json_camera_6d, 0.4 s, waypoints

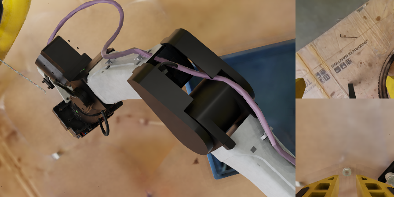R -115 35 1303, -19 26 95, 76 -57 31, 19. L -627 -136 565, -18 -22 96, 98 2 19, 94. Camera 1289, 21 -25 -95
{"right": {"position": [-0.115, 0.035, 1.303], "rotation": [-0.624, -0.777, 0.085, 0.757, -0.574, 0.311], "gripper": 0.019}, "left": {"position": [-0.627, -0.136, 0.565], "rotation": [0.062, -0.975, -0.214, 0.981, 0.020, 0.193], "gripper": 0.094}}

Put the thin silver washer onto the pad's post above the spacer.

{"right": {"position": [-0.118, 0.037, 1.312], "rotation": [-0.621, -0.779, 0.086, 0.759, -0.571, 0.314], "gripper": 0.019}, "left": {"position": [-0.627, -0.136, 0.565], "rotation": [0.061, -0.975, -0.214, 0.981, 0.019, 0.192], "gripper": 0.094}}
